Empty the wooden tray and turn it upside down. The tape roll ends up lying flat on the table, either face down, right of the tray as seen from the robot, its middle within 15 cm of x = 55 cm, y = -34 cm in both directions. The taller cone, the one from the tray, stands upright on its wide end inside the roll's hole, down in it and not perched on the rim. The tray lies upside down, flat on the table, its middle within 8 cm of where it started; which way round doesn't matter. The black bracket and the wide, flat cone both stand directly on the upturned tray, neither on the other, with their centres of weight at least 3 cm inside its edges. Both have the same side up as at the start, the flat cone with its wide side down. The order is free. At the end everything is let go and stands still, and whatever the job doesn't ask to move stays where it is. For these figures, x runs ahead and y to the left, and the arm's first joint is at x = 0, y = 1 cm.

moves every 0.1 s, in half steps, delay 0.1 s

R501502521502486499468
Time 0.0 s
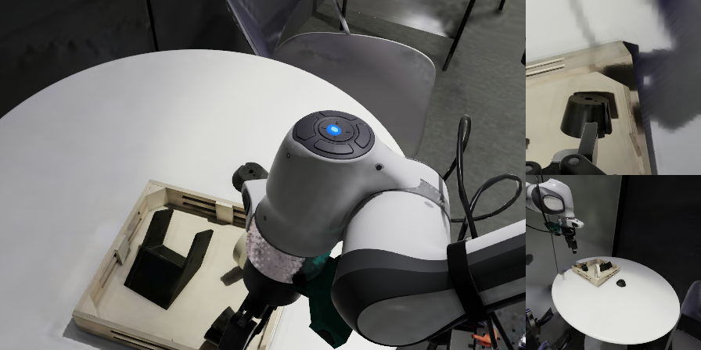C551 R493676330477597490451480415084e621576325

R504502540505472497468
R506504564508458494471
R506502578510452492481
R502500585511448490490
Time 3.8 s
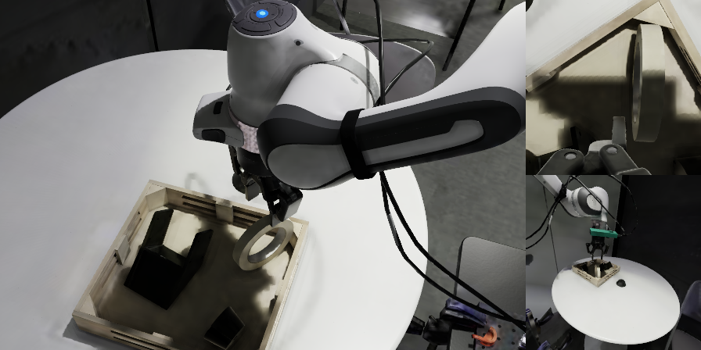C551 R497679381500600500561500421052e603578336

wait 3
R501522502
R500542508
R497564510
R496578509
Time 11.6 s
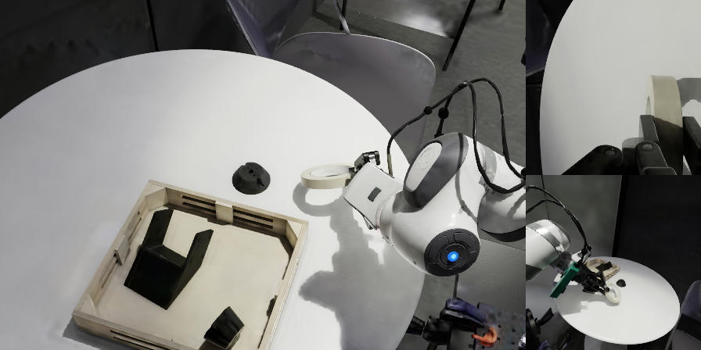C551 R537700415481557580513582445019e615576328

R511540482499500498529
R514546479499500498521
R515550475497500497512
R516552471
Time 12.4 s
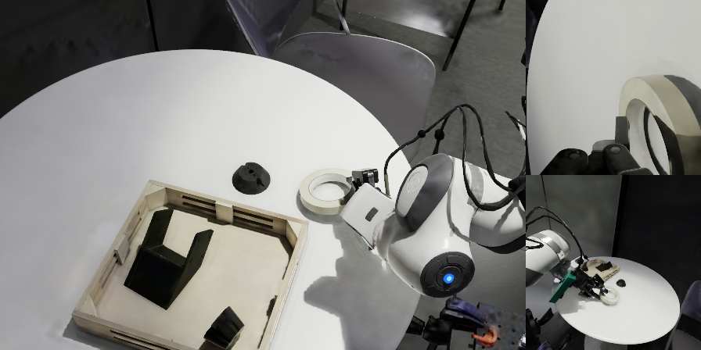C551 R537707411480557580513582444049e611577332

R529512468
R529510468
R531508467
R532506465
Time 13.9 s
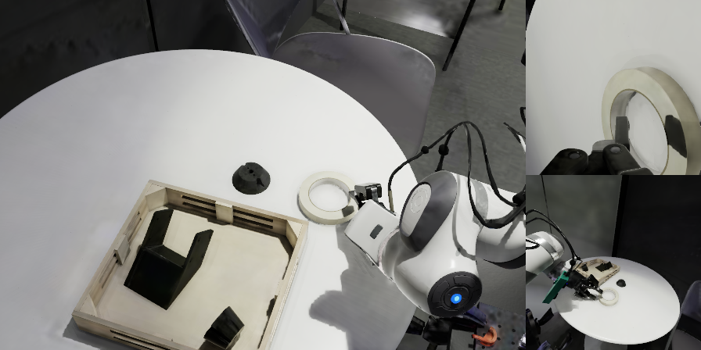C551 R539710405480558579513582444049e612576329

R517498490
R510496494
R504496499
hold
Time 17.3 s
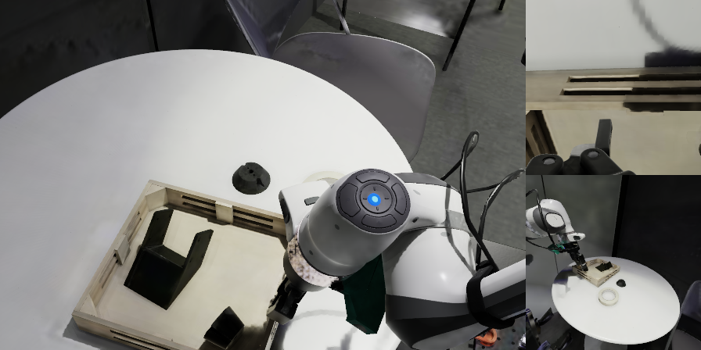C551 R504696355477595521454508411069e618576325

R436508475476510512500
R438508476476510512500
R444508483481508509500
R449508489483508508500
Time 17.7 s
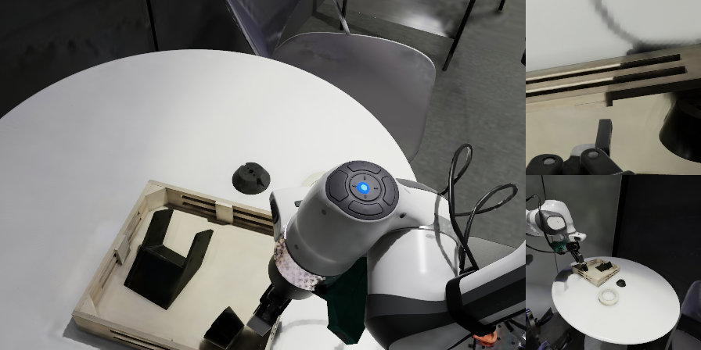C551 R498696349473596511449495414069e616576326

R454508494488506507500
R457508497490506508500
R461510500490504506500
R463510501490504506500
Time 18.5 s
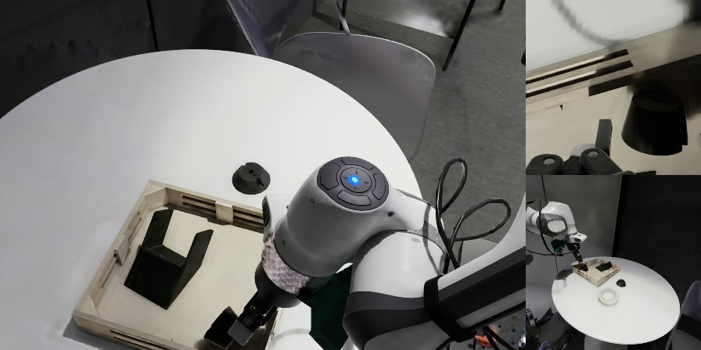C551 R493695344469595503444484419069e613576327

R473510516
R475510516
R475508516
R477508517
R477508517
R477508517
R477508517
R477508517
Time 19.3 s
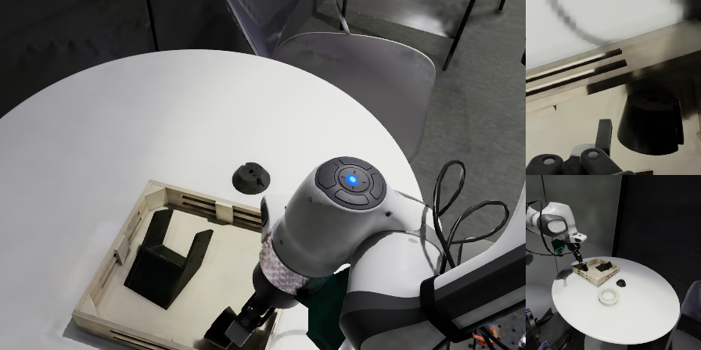C551 R492696344469595502444484419069e612576327

R479508515
R485508510
R491506504
R496502499
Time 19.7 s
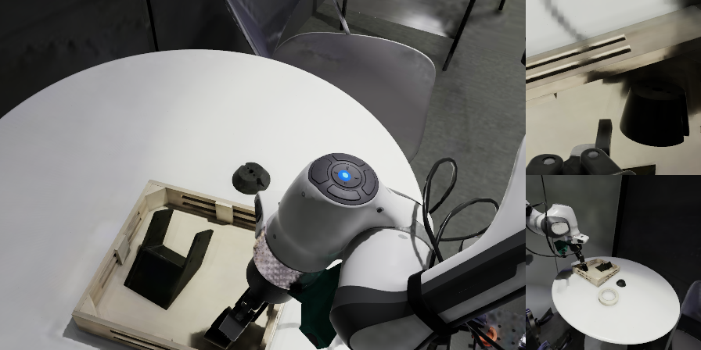C551 R490697346468595502444483419069e609577328

hold
R503496497
R504496499
R504496499
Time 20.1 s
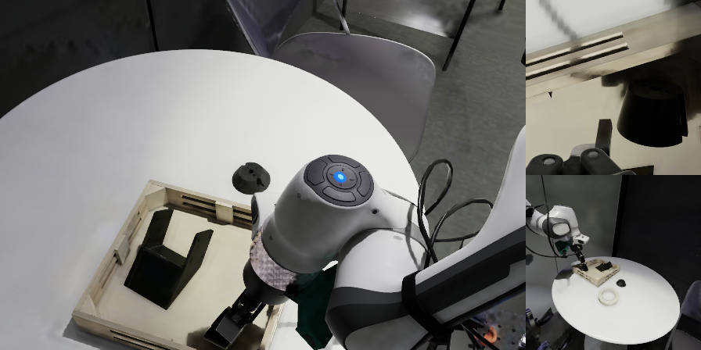C551 R489697346468595502445483418069e607577329

R504496501
R504496501
R504496501
R504496501
R504496501
R504496501
R504496501
R496522501
R487546503
R477572502
R470592503
R470588503
R471574501
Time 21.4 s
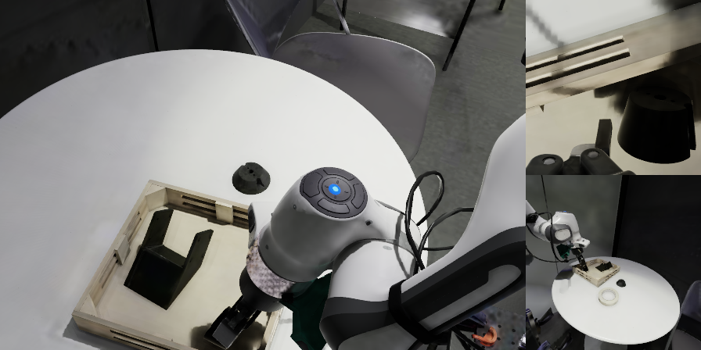C551 R487706346467595502445482419069e601579330

R473556501
R475546502
R481532501
R485522500
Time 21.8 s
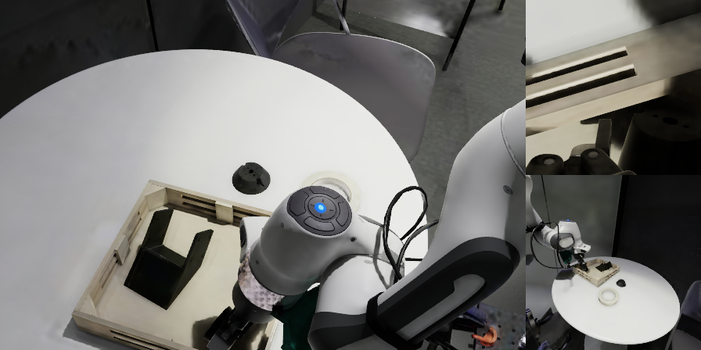C551 R484712346468595501445482418069e594581332

R489514501
R491510502
R494508500502500499460
R494510500502500499460
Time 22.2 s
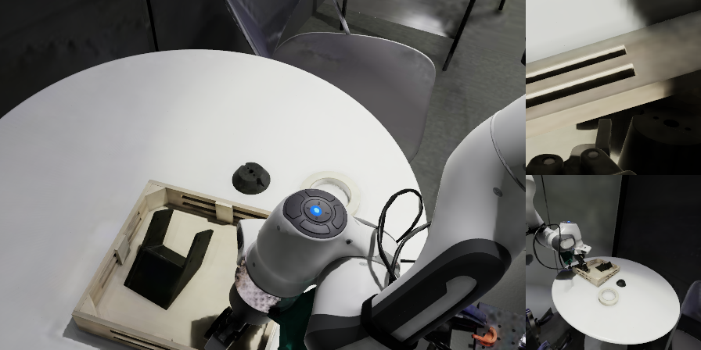C551 R484713346468595501445482418065e593581333

R496510501502500499460
R496510501501502498460
R496510501501502498460
R496510501501502498460
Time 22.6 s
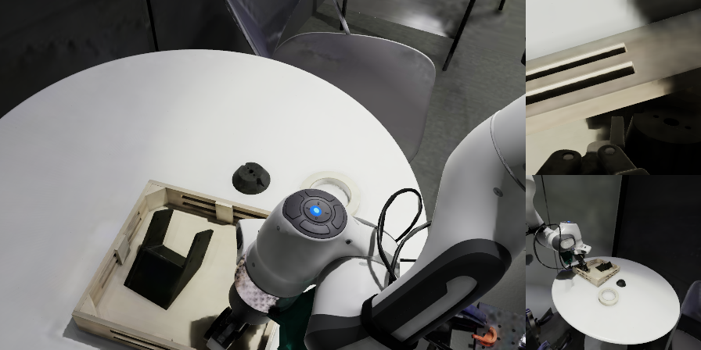C551 R484713346468595501446482418054e593581333

R496510501501502498460
R496510501
R496510501
R498510501
R498510499
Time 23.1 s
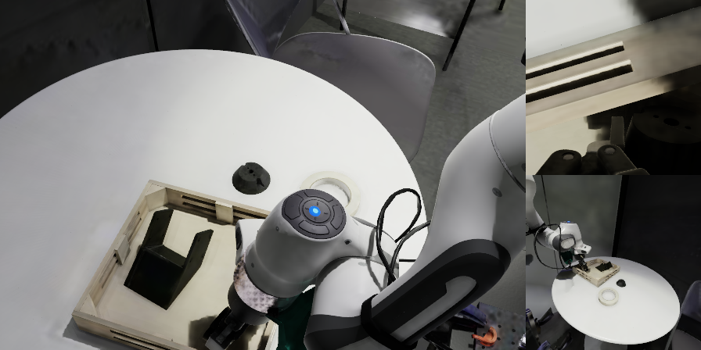C551 R483713346467595502445483418054e593582333

R508488500
R519464499
R523428500
R527392499
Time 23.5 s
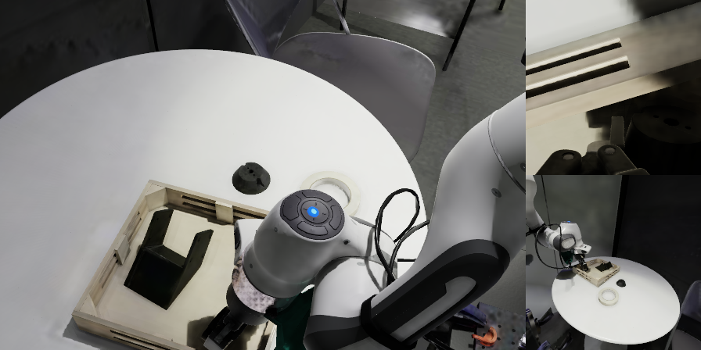C551 R483712346468595502445483418054e595581332

R527384499
R528390497
R526426494
R524458494
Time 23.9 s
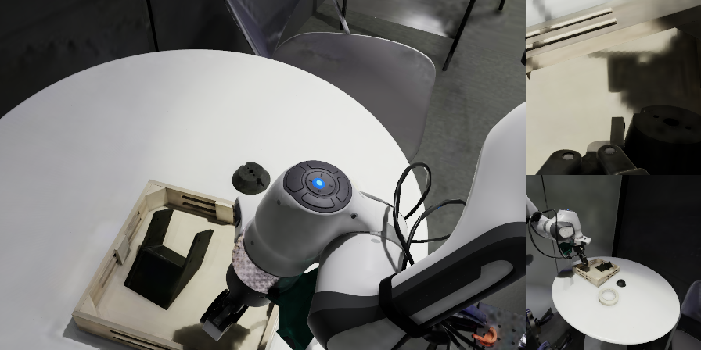C551 R484697347467594503445483418054e603578330

R520484495
R518496494
R518498494
R518498494
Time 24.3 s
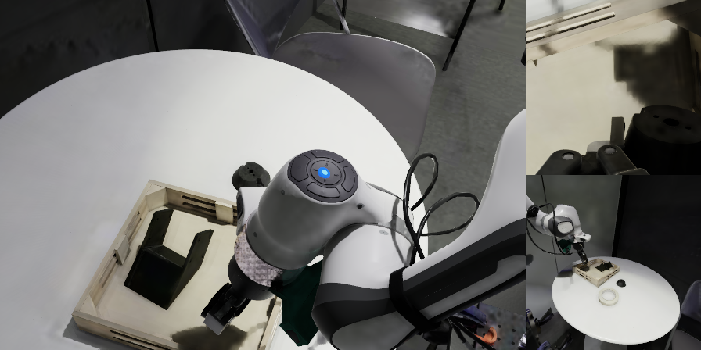C551 R484695347467594503445484418054e606577329

R518496494
R516496496
R513494497
R511494497
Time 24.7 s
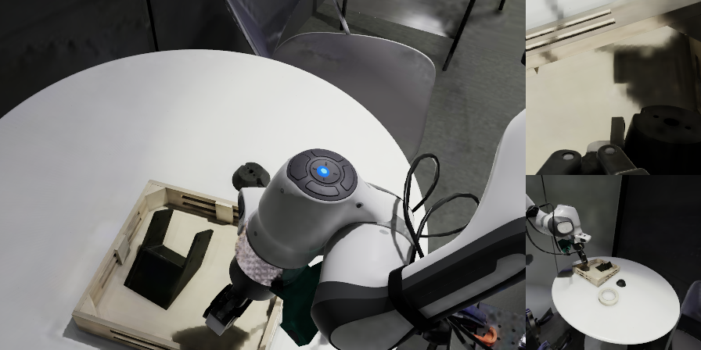C551 R485695346468595502444483419054e606577329

R511494497
R511492497
R511492497
R511492497
R511494497
R511494497
R511494499
R509494498
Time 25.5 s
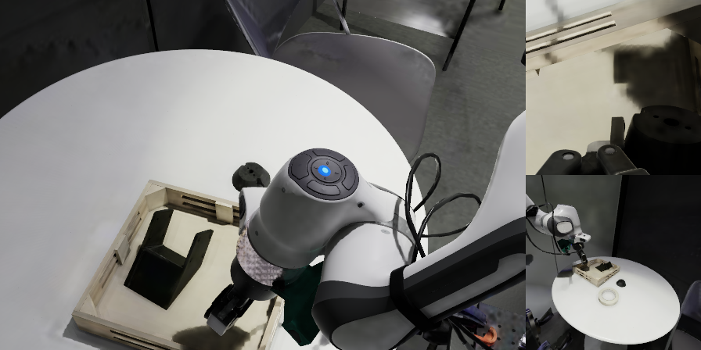C551 R485695346468595502444483419054e606577329

R507496498
R507496498
R507496498
R520492520489504493490
R533486540479510484490
R543480563469514477490
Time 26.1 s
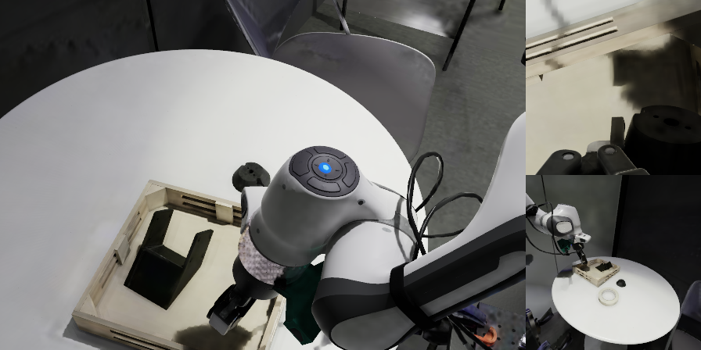C551 R488696347472596499442482421054e607577330

R544472578465516476490
R541472581461518475490
R539478580459518475490
R535486578460520473490
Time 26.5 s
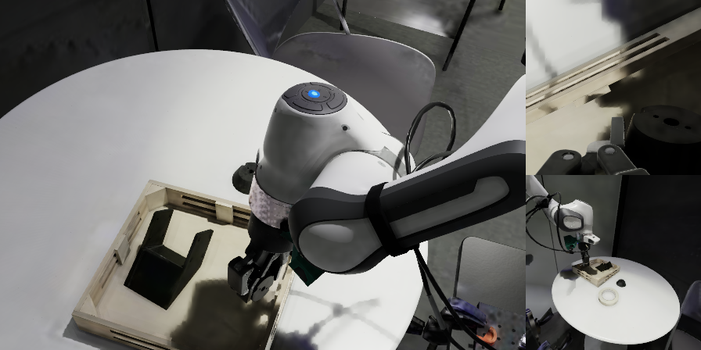C551 R497692359484597482431476432054e608577332

R531496578460520473490
R529506580458520470490
R526510583458520470490
R525514587458520470490
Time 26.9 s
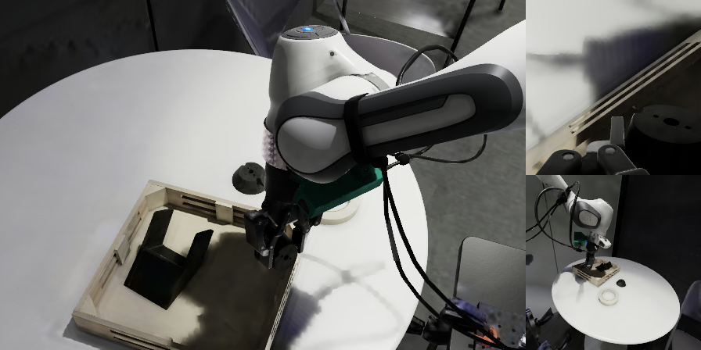C551 R506690369495593463420474445054e604579338

R524514589458520470490
R524514589458520470490
R526514590458520470490
R526514591459522468490
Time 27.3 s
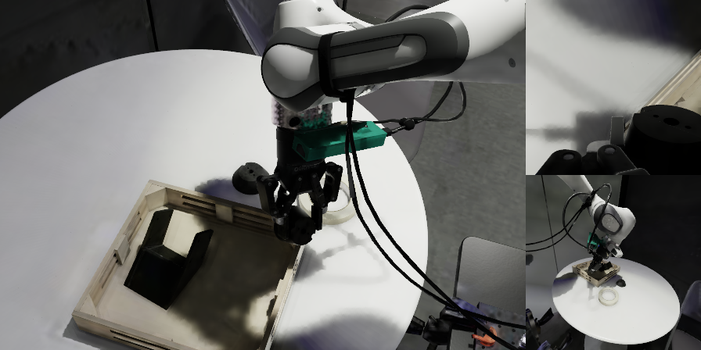C551 R513690380502583444412475460054e595584348

R527514594459522468490
R527516594459522467490
R529520594458524464490
R529526594458524462490
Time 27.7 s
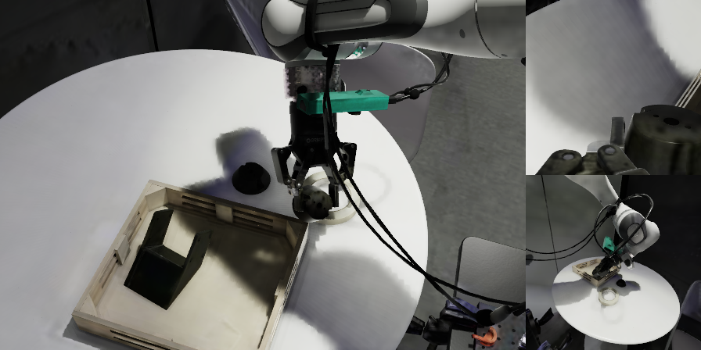C551 R520689392505568427406480474054e587592361

R527530596460524463490
R514528574473516470490
R511530567474514473490
R510528558476512473490
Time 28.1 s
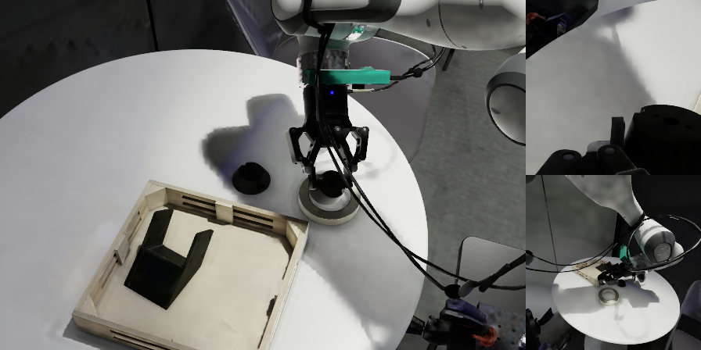C551 R526692402505552415402488486054e582604374

R511524554478512474490
R508524550483510477490
R504532538491508481490
R499536529494506484490
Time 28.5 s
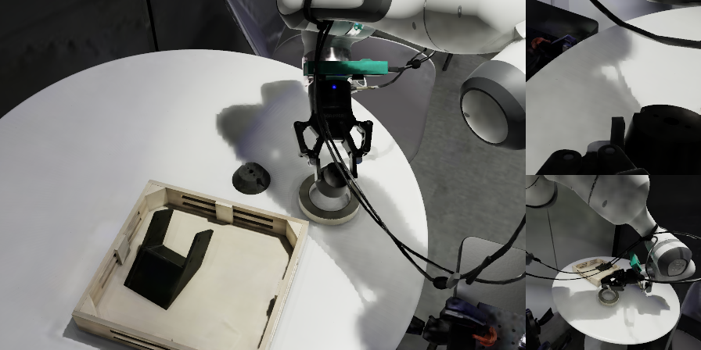C551 R529694408505543410401494492054e581613382

R495534517497504487490
R495532513497504487490
R495530511499504487490
R497530512499504487490
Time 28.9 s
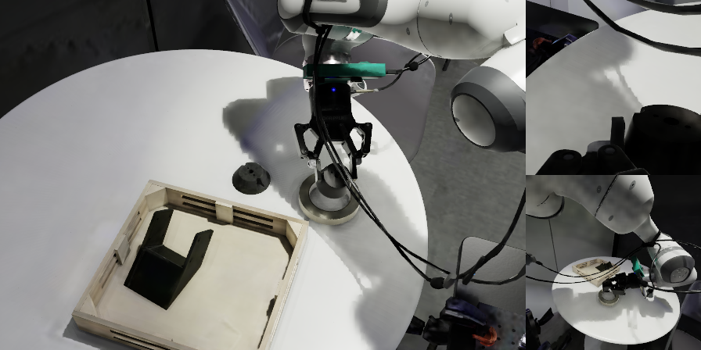C551 R529697409505542409400495492054e580617384

R498532514499504489490
R498528514499504489490
R497524512499504489490
R497518510499504489490
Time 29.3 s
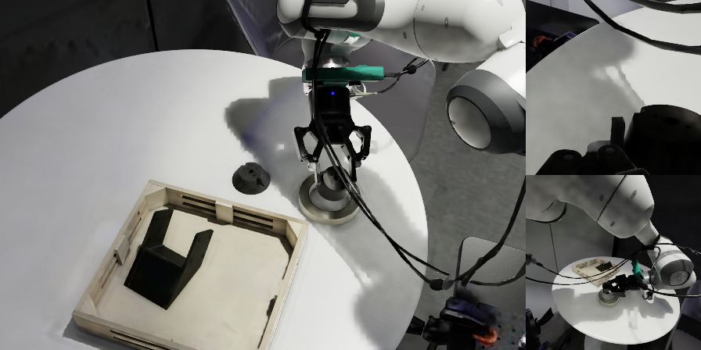C551 R529699410505541409400496493054e579618385

R496514507501502490490
R496512507501502490490
R496512507501502490490
R496512507501502490490
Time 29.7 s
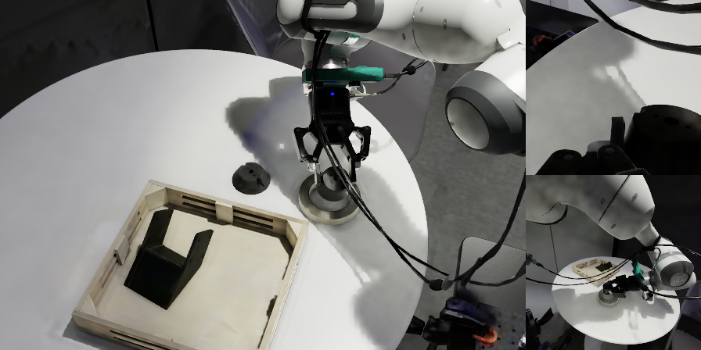C551 R529700410505541409400496493054e579619386

R498514506501504490490
R498514506499504489490
R498514506499504489490
R498520506499504489490
R497526505501504490490
R497528505501504490490
R496532507501504490490
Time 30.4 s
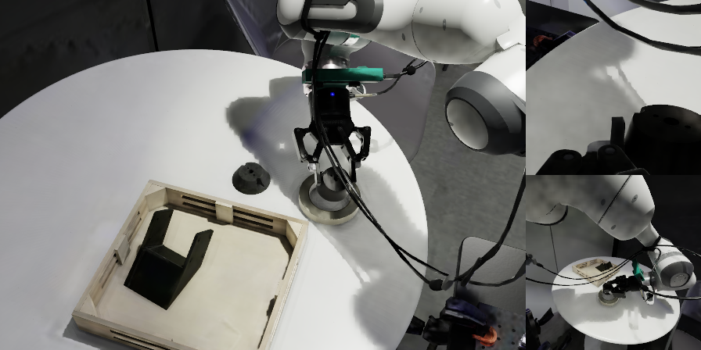C551 R529700410505540409400496493054e579620386

R494534507500504492490
R494534509502502492490
R494536509502502492490
R491538510502502492490
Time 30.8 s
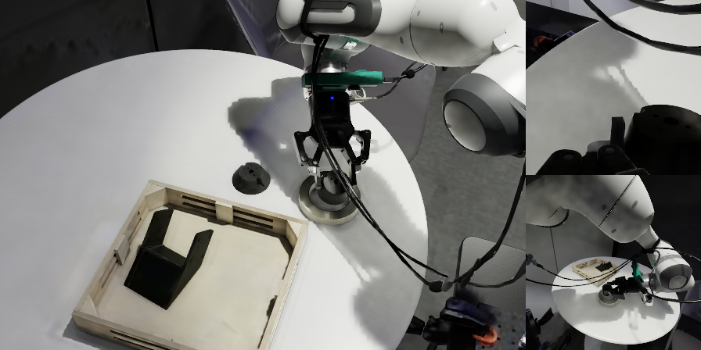C551 R529702410505540408400497493054e579621386

R491536510504502493490
R492538508504504493490
R492538506504504493490
R491538504504504493490
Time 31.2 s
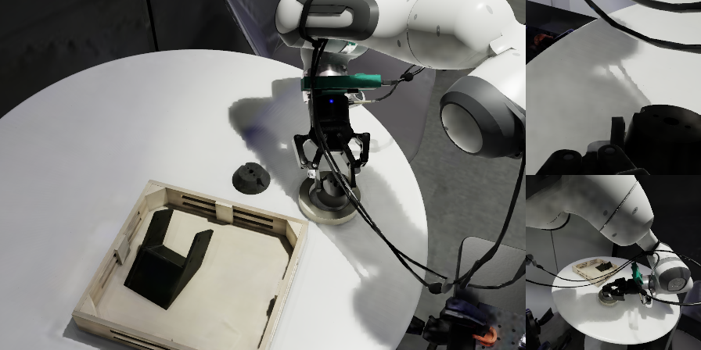C551 R529704410506539408400497493054e578622387

R492538500503502495490
R492534500503502495490
R491530502503502495490
R493528502503502495490
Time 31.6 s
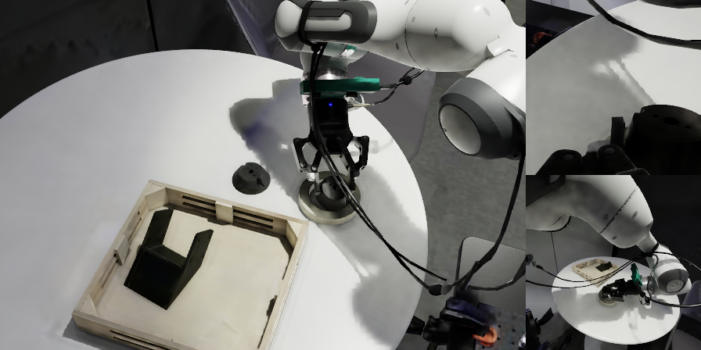C551 R529706409506539408400498493054e578623387

R495526505505504495490
R495526505505504495490
R495526505503502495490
R495524503503502495490
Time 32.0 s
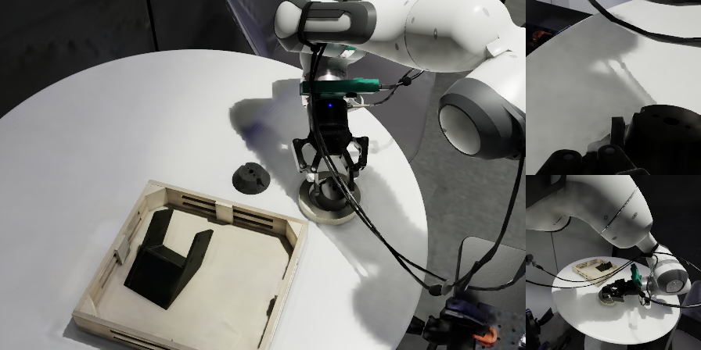C551 R529706409506539408400498493054e578623387

R495524503503502495490
R495524503503502495490
R495524503503502495490
R495524503503502495490
R495522503503502495490
R496516501503502495490
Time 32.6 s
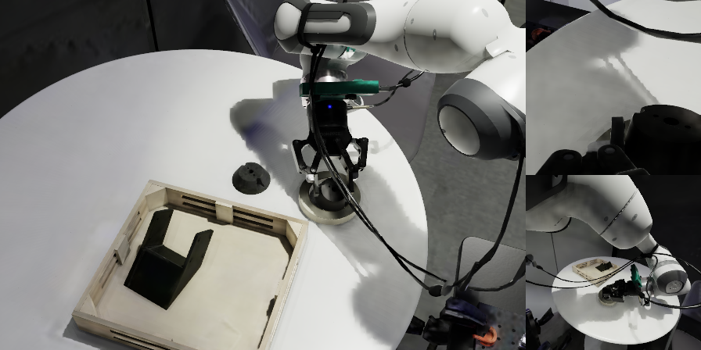C551 R529708410505540408400498493054e578623387

R498508501
hold
hold
hold
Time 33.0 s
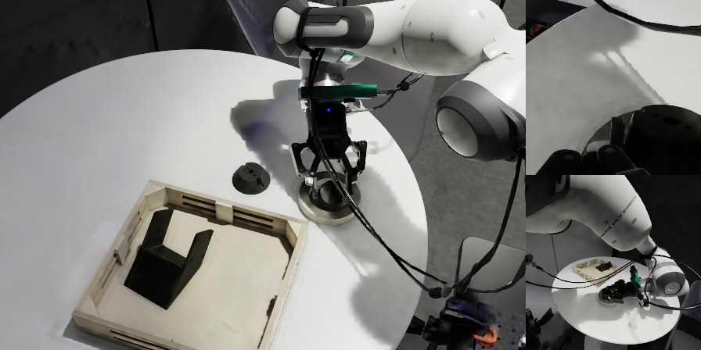C551 R528709409505540409400499494054e578624387

hold
hold
hold
hold
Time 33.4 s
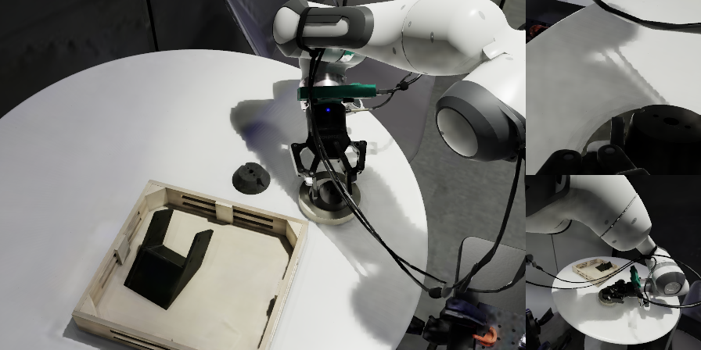C551 R528709410505540409400500494054e577624387

hold
hold
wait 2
R502498501500500500519
R502498501500500500519
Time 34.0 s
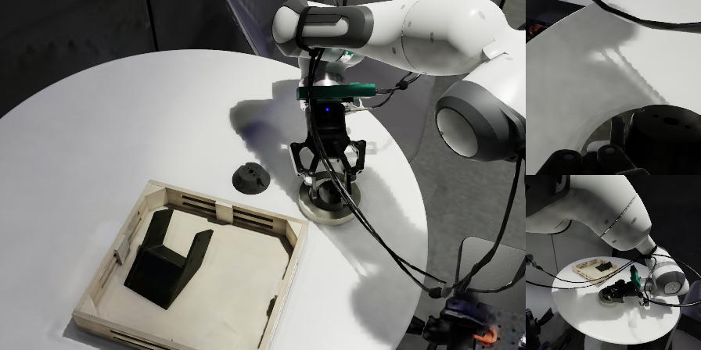C551 R528709410505541409400500494054e577624387

R502498501500500500519
R502498501500500500512
hold
hold
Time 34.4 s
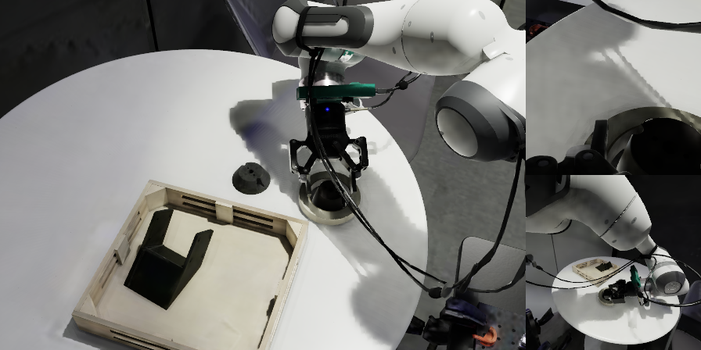C551 R528709410505541409400500494073e578624387

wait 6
R502472509
R499444518
R474424514511504497467
R446414509522510495468
R422432490531514492471
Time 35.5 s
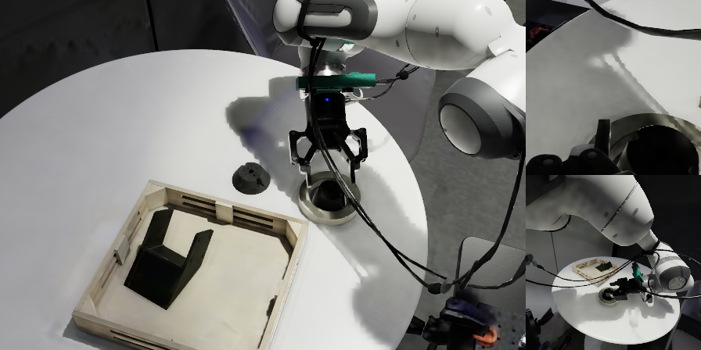C551 R526702412504545411400502496060e578620385

R403454475537516493480
R418480466529514493490
R422494459529516493500
R423502461529520493500
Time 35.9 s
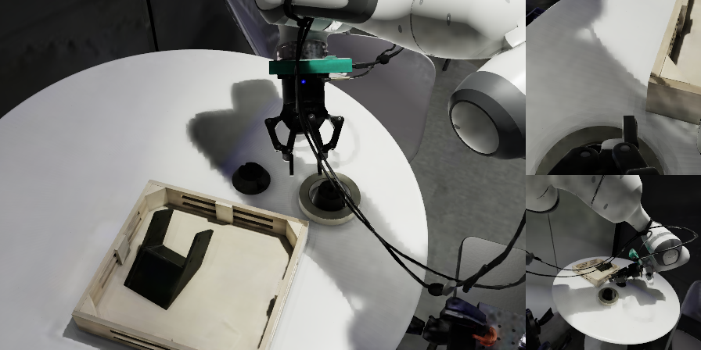C551 R512695410502560420400506502040e577612378

R438504469524518496500
R434498466526518494500
R429494465530520495500
R440494470526518494500
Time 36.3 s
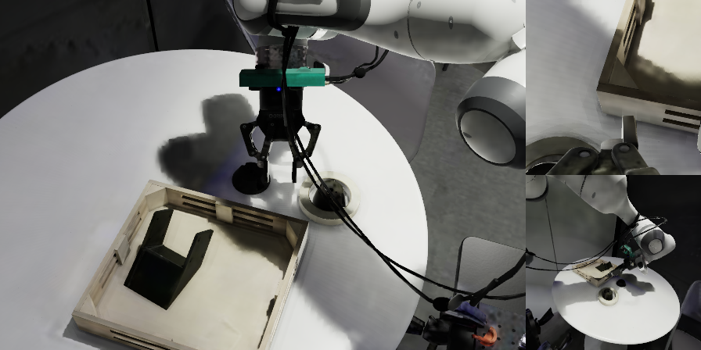C551 R501695407498572430401509512040e575606370

R435494464528516495500
R432494466533516492500
R445500473529514493500
R442500470531514492500
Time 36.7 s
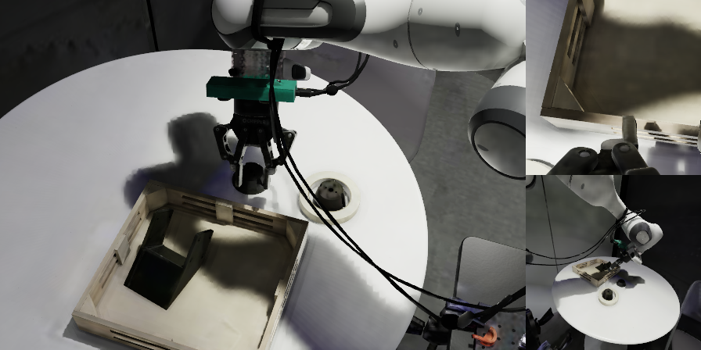C551 R489693402495581442403509521040e574601362

R437500471534514490500
R448502478529512491500
R441500474531514492500
R436500475536514491500
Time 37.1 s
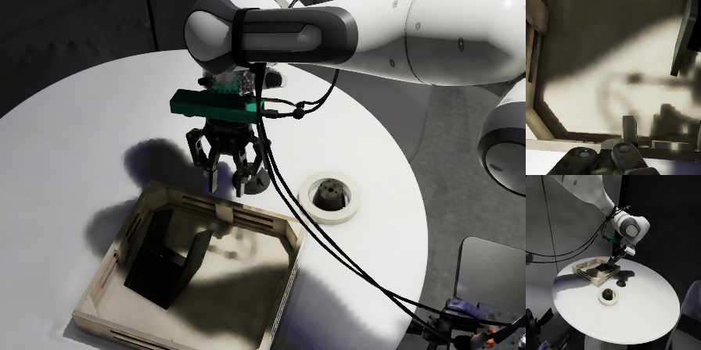C551 R479692398494589456405508529040e573599356

R447502480531512492500
R440500476532512490500
R431498478534514490500
R440500486531512492500
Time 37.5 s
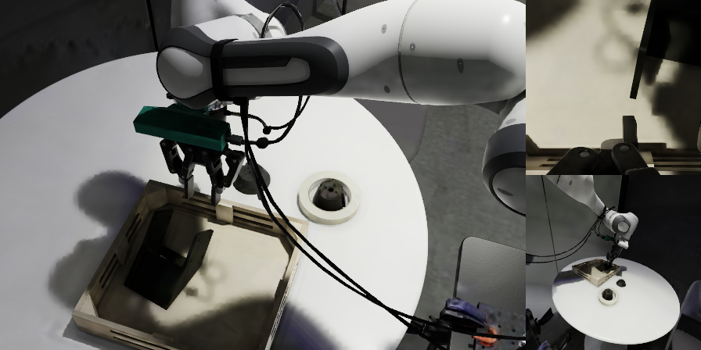C551 R470691394495596471408507538040e570599350

R435500487531512494500
R437504490529512493500
R437508494527510493500
R441512497525508492500
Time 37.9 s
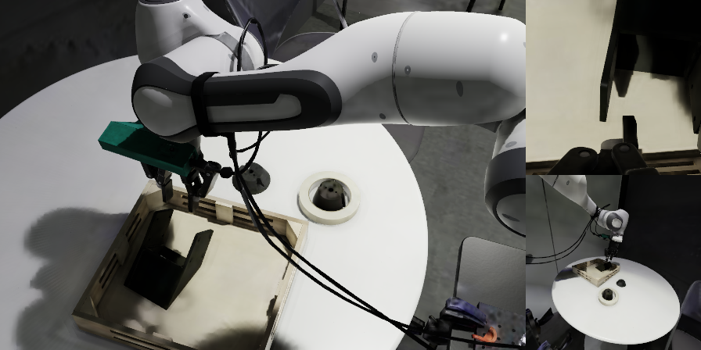C551 R462688390497599484411504545040e568599345

R456516503518504494500
R461516506516504496500
R464516509514504495500
R465514507514502495500
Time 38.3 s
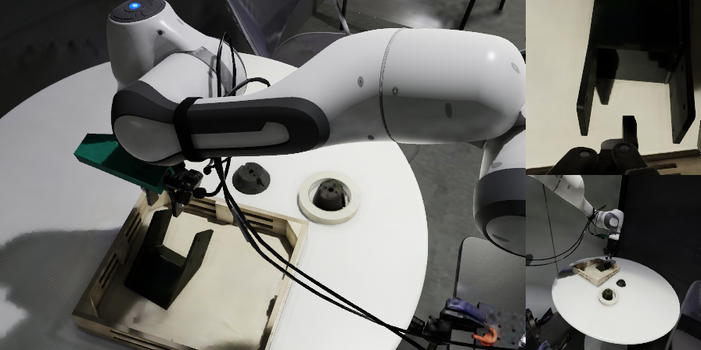C551 R457688389498600491412502548040e565602343

R466512503514502495500
R467514500512502495500
R469514498512502495500
R471514499512502495500
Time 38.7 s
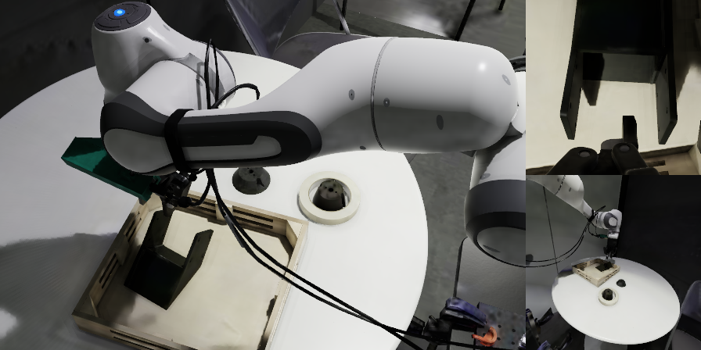C551 R454688389498600496413500550040e563603342

R477514502510500494500
R482514504508498494500
R489514503503498495500
R493514504503498495500
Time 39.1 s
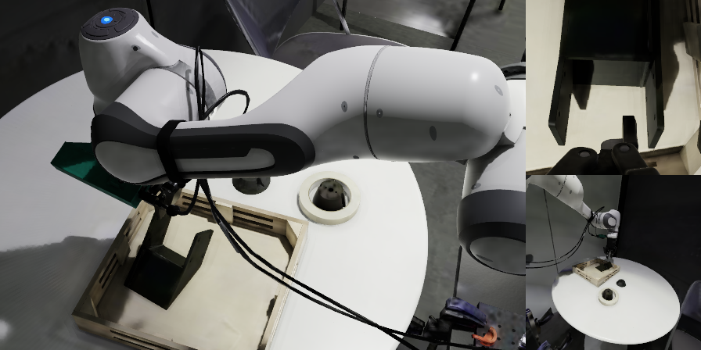C551 R451688389498600499414499551040e562605341

R495514503502498494500
R496514501502498494500
R496514499502498494500
R496514499502498494500
R496514499502498494500
R496514499502498494500
R496514499502498494500
R498514499502498494500
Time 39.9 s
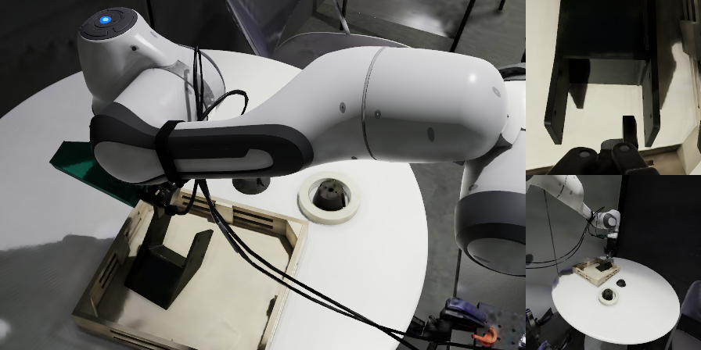C551 R451688389498600499414499551040e561606342

R498514499
R498510501
R498506501
hold
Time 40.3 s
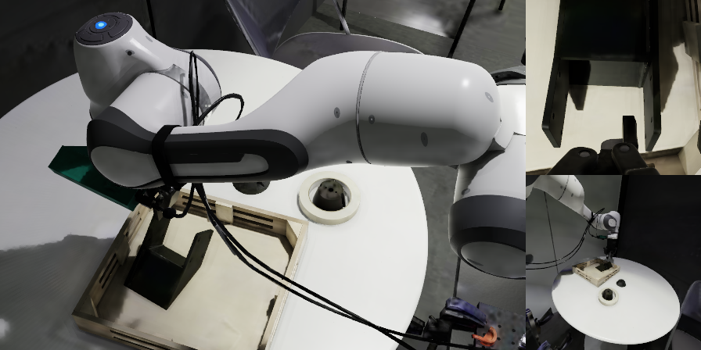C551 R451690389500600500414500551040e560607342

hold
hold
hold
hold
